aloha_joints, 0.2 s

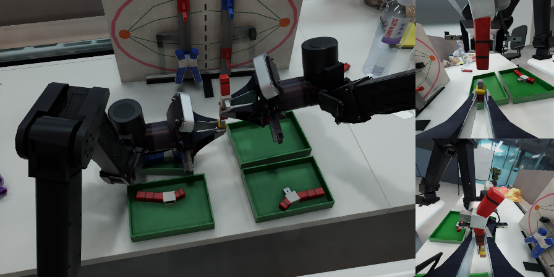R joints 23 105 56 29 -66 -32, 336 4 163, 0 99 -14, 98 3 20, 16. L joints -19 127 51 77 70 12, 355 14 86, 3 -100 2, -98 -4 -20, 15. Camera -148 109 715, 60 -8 -79, -14 -99 0
[-0.327, 2.210, 0.895, 1.344, 1.221, 0.218, 0.18, 0.394, 1.828, 0.973, 0.498, -1.152, -0.562, 0.18]

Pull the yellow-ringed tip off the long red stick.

[-0.327, 2.209, 0.898, 1.351, 1.235, 0.214, 0.00, 0.394, 1.828, 0.973, 0.498, -1.152, -0.562, 0.00]
